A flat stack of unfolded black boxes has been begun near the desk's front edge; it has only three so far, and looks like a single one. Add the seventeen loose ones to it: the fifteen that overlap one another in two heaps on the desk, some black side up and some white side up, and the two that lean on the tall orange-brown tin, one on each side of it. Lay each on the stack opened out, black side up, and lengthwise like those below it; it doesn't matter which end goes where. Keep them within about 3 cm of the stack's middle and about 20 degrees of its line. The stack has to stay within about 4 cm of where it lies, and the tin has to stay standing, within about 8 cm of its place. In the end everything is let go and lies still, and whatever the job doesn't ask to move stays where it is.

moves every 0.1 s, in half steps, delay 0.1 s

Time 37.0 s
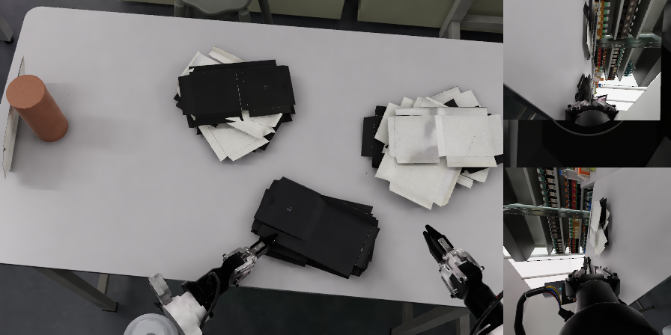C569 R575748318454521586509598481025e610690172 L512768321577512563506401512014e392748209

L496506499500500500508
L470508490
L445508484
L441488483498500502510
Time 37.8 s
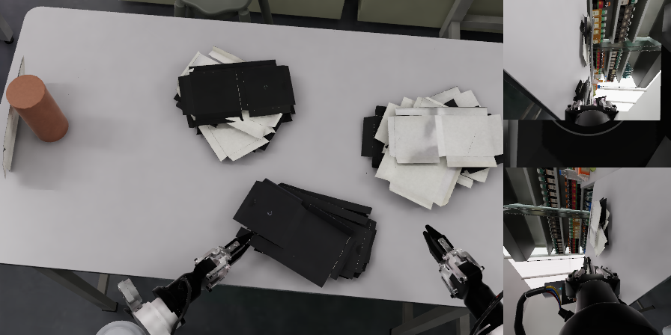C569 R575748318454521586509598481025e610690172 L500760318575513564508401511039e382741204

L468474505531490516500
L454504505529488518500
L444508506529486520500e492484471
L435508510527486520500e487480470
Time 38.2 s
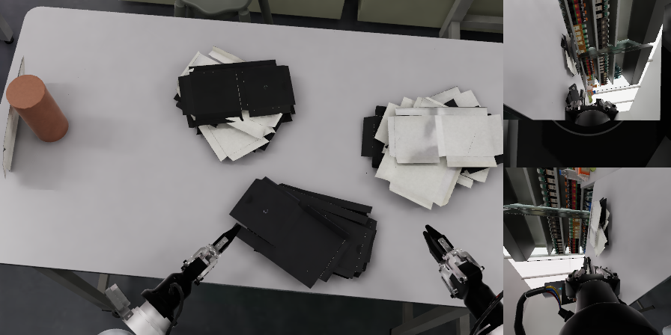C569 R575748318454521586509598481025e610690172 L492752320569506572518402490039e379738201

L427508513523484521500
L447508510517490516500
L447508508514492514500
L435506514517488518500
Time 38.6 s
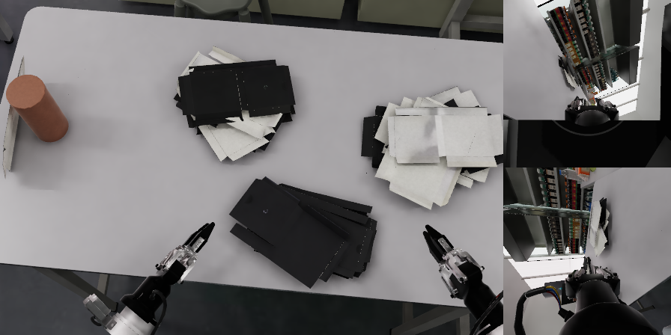C569 R575748318454521586509598481025e610690172 L479752322561500579532409476039e376734196

L435508514515488518500
L437506511515490518500
L431506512515488520500
L437506511513488518500e491484483
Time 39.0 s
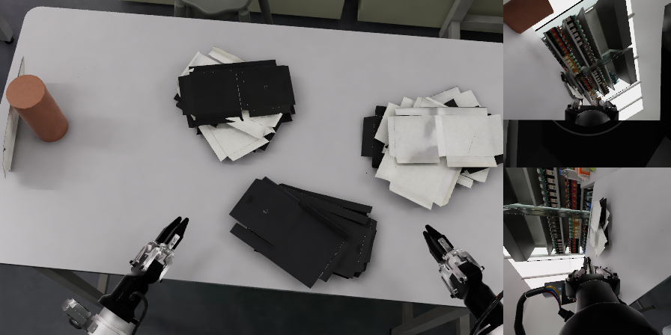C569 R575748318454521586509598481025e610690172 L465752325554498584546417468039e373730194

L437506511513488520500e493484483
L429504515513486522500
L435506514511488521500
L435506514509488521500
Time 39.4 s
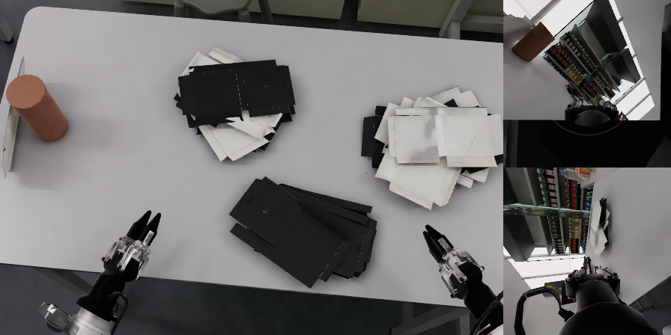C569 R575748318454521586509598481025e610690172 L455752327548496588558427465039e371727192

L429508515510486525500
L435506512509488521500
L435506512507488521500
L427506515506486525500e497486482
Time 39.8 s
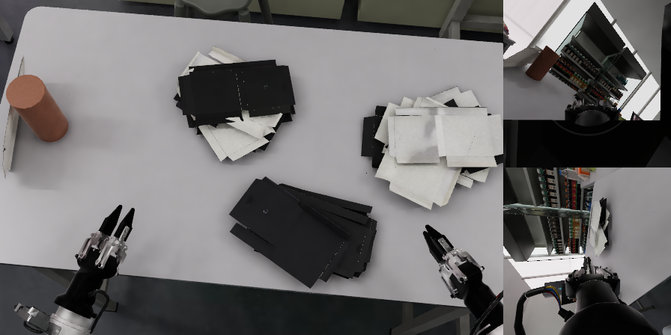C569 R575748318454521586509598481025e610690172 L441752330539496592573440466039e369723190

L435504514506488523500e503492479
L433506514504486524500
L427506515504486526500
L435504512504488524500
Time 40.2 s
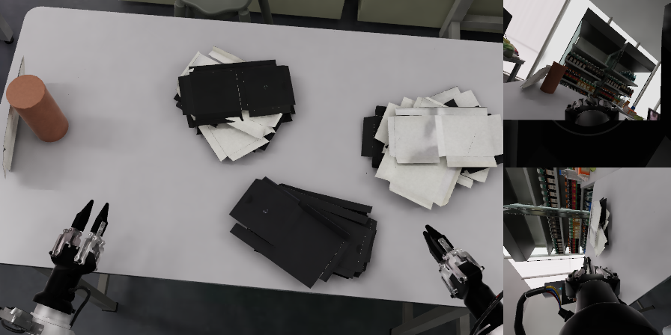C569 R575748318454521586509598481025e610690172 L427752332531499595585456472039e368721187

L433504512502488524500e498488486
L429504513500488526500e500488486
L431502514499488522500
L433504514500488524500
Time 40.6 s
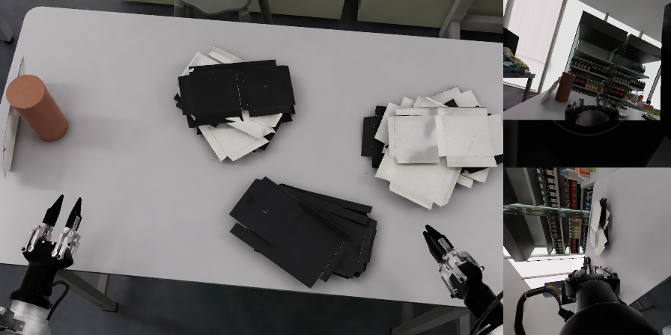C569 R575748318454521586509598481025e610690172 L416752334525502597592469477039e367718186

L429504515498488529500
L435504512498490525500
L435502512496490525500
L427506515492488529500
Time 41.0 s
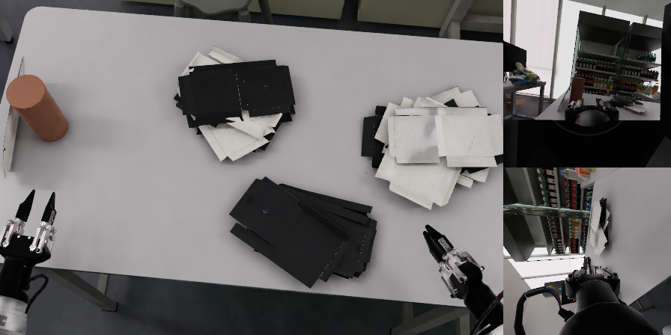C569 R575748318454521586509598481025e610690172 L403753337516507598598486485039e364715186

L443502513495490523500
L449498512496490525500e492488501
L449504510492490529500
L461496508493492523500
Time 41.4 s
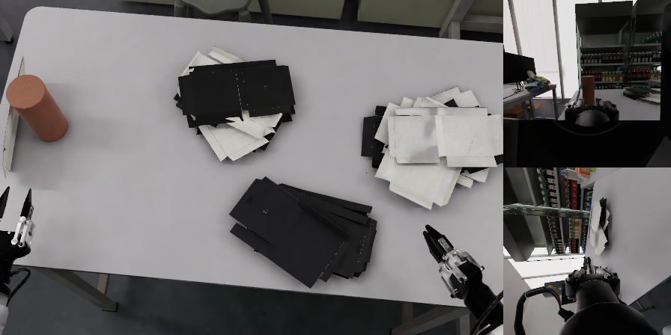C569 R575748318454521586509598481025e610690172 L392754339507514599600504493039e362712186

L469498507491494522500
L471500506492494526500
L475498508493494523500
L486508504496496513500
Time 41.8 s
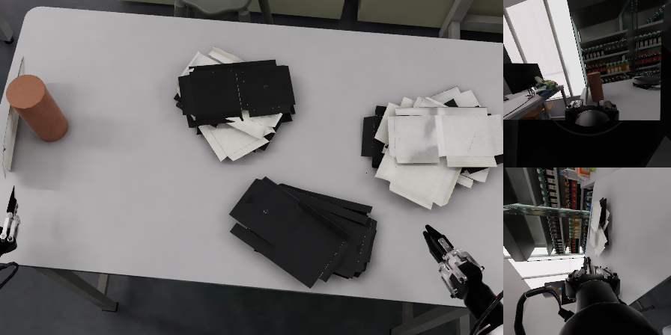C569 R575748318454521586509598481025e610690172 L384754341498520598597523497039e359708188

L494512503497498507500
L496516501497498507500
L496516501497498507500
L496518501497498505500
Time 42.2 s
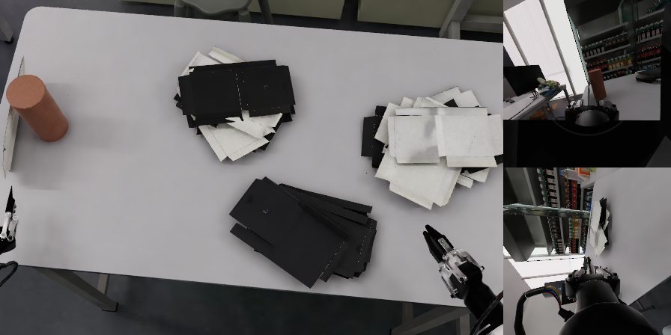C569 R575748318454521586509598481025e610690172 L383756341496522598596527498039e359708189

L494518503499498506500
L496512503
L498508500
hold
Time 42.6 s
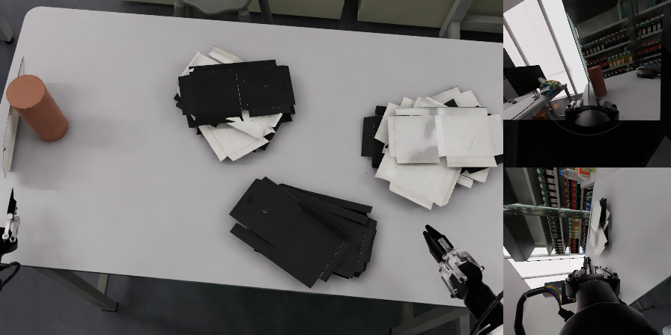C569 R575748318454521586509598481025e609690172 L383758341494522597595530499039e359709189

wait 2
R491498493501500496500
R480496487501498494500
R456506474499498494500
R443516468499498492500
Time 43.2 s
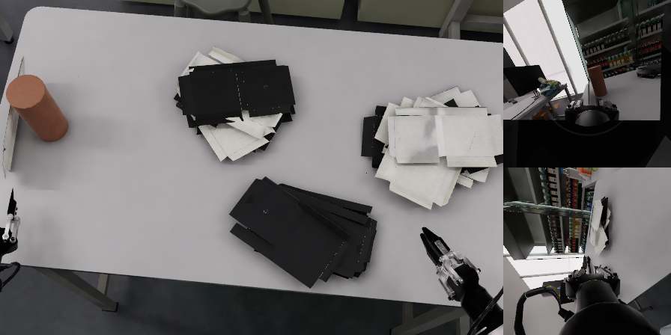C569 R573748316455522586512598481025e609690171 L382759341494522597595530499039e359709189

R440520464499496494500
R440520464499496494500
R438520463501496494500
R436518465499496496500e482512476
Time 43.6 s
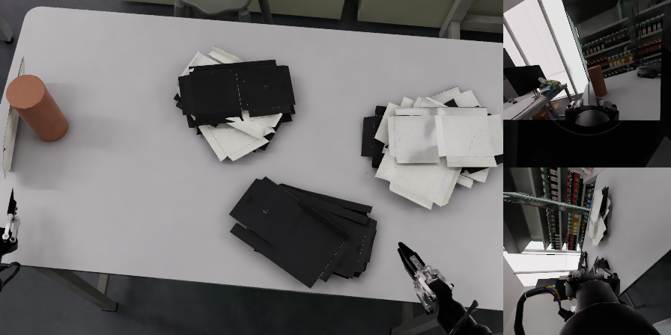C569 R561752309454525585519596482025e606691166 L382759341494522597595530499039e359709190

R438520465499498496500e480514475
R436518465501498494500
R438516465499496494500
R442520466499496494500
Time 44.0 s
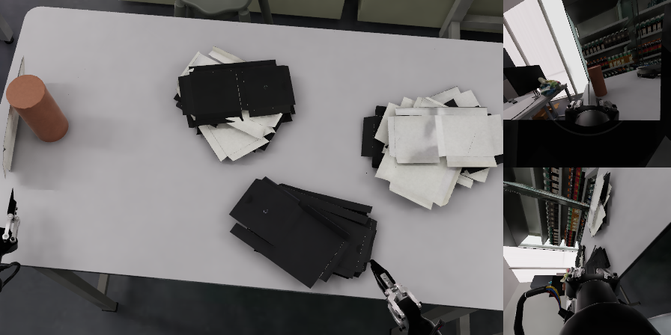C569 R551756303454527585523596483025e604693163 L382759341494522597595530499039e359709190

R447520470499496494500
R451518473
R463510481500498498500e486514486
R476508487e488512488
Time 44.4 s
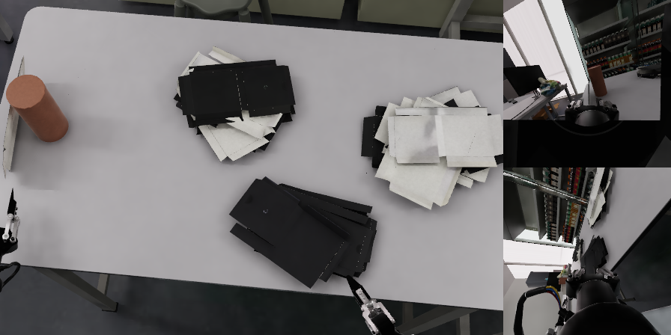C569 R541760298453529584528595482025e602693161 L382759341494522597595530499039e359709190

R487510494502500498500
R491516497
R494518499
R496516499500498498500
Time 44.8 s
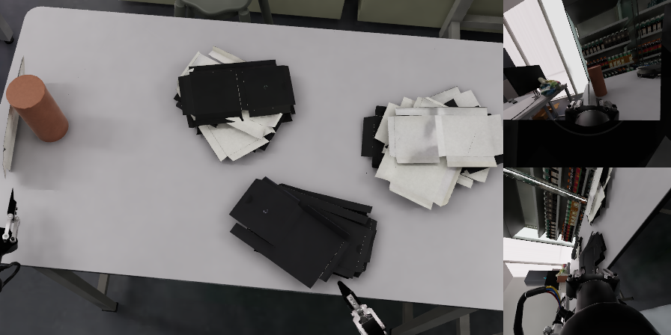C569 R539763296454529583529594483025e601696160 L382759341494522597595530499039e359709190

R496514499
R496514499
R494514499
R496510499
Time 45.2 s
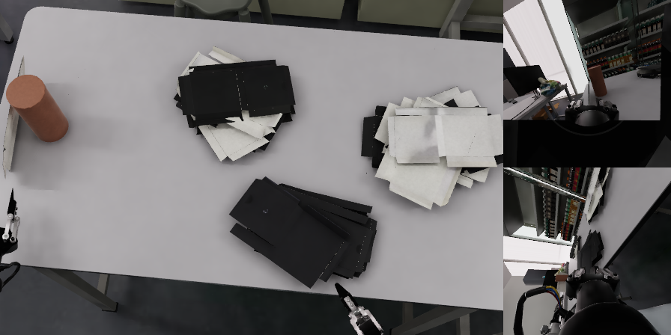C569 R538765296453530583530594483025e600697161 L382759341494522597595530499039e359709190

R498504500
hold
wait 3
R497506505
R491512509504498501500
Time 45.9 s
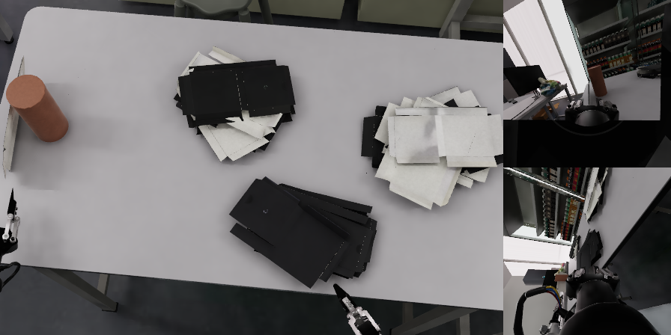C569 R537767296453530583530594483025e600700161 L382759341494522597595530499039e359709190

R492516513505498503500
R494518513505498505500
R489510522
R482506529
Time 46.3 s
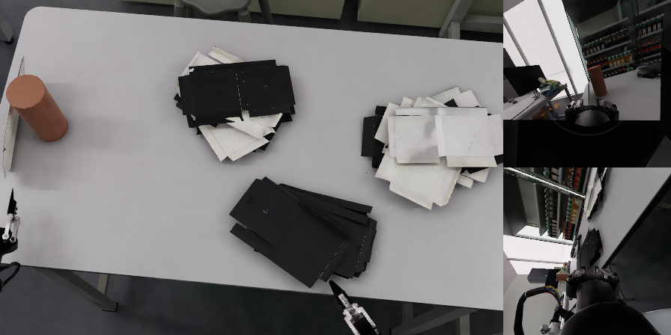C569 R536769298451526583528595486025e598704163 L382759341494522597595530499039e359709190

R480498531
R482498527
R490500516500498500475
R497500507500498500475
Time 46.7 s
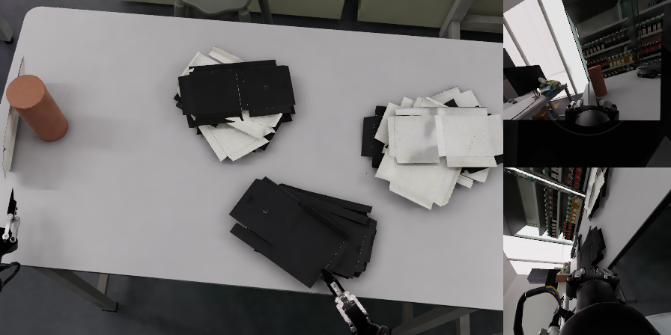C569 R532769303451526583528595487020e597710165 L382759341494522597595530499039e359709190

R500502500498500498484
hold
hold
hold
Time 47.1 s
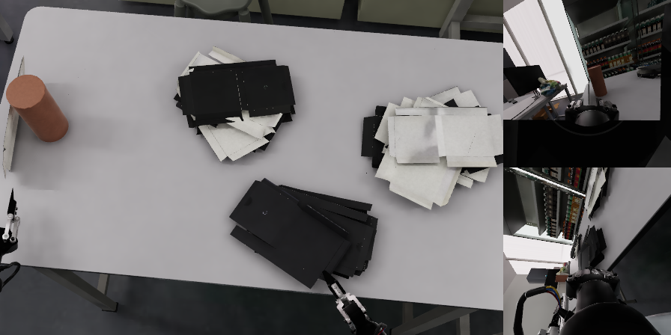C569 R532770304451527583528595486001e597710166 L382759341494522597595530499039e359709190

hold
hold
R500474500
R500450500
R498420502
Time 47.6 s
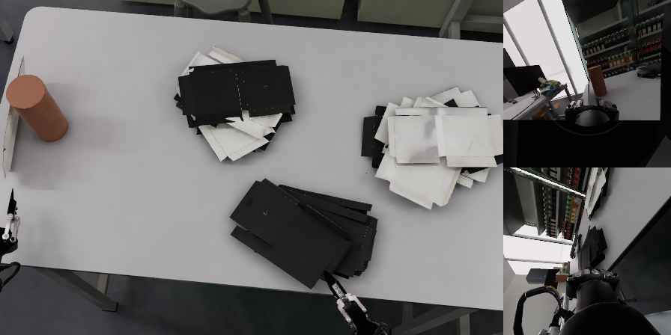C569 R533767304451527583528595485001e598708165 L382759341494522597595530499039e359709190

R496408501e512458484
R496394501e511454482
R496388499502498502500
R499428518501488504500
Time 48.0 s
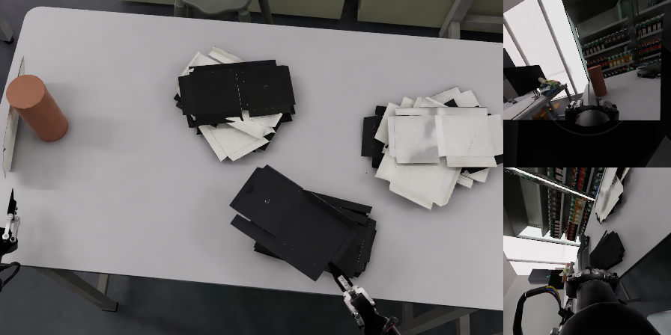C569 R533746304451527583528595485001e602700165 L382759341494522597595530499039e359709190

R501472532499480504500
R514494542500484502500
R514494536500488502500
R508498523500492502500
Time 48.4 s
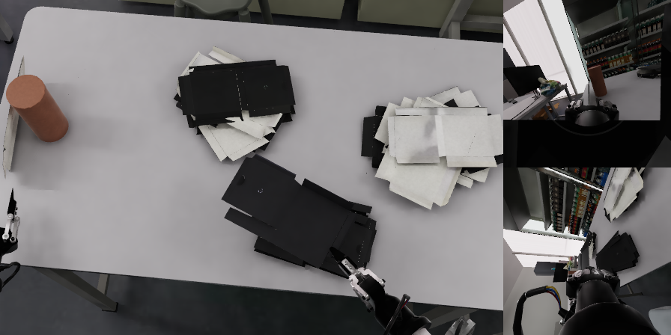C569 R533743310440526576526596487000e607696171 L382759341494522597595530499039e359709190

R507504517500494500500
R504510514498494500500
R504510514500494502500e503512518
R504508514500494502500e500516516
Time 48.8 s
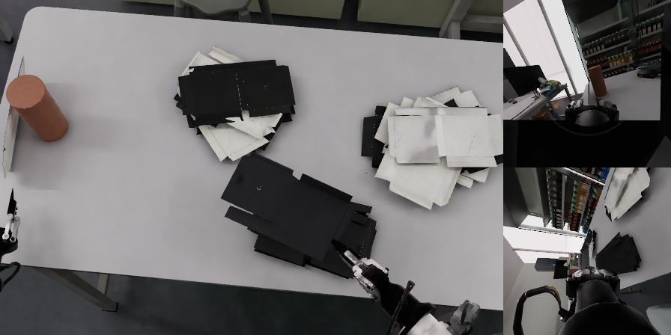C569 R533744312437526573526596488000e609697175 L382759341494522597595530499039e359709190

R504510514498494502500
R504508516500494502500
R503506510
R505502505
